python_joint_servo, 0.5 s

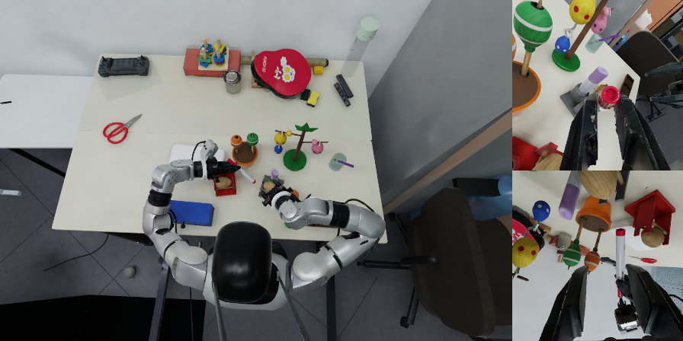R joints -84 -71 53 -47 -52 -45 55, 255 -37 189, 65 40 -65, -67 70 -25, 36. L joints -50 54 -8 3 -82 70 -33, 314 66 188, 25 -93 -28, -72 -37 59, 13. Camera -5 -18 1004, 35 2 -94, 6 -100 0
right.servo_j([-1.465, -1.241, 0.918, -0.818, -0.915, -0.785, 0.967])
right.gripper.move(0.036)
left.servo_j([-0.868, 0.947, -0.141, 0.046, -1.435, 1.224, -0.573])
left.gripper.move(0.013)

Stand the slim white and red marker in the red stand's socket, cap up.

right.servo_j([-1.322, -1.602, 0.781, -0.553, -0.789, -0.947, 0.522])
left.servo_j([-1.040, 1.034, -0.294, -0.036, -1.212, 1.249, -0.539])
left.gripper.move(0.000)
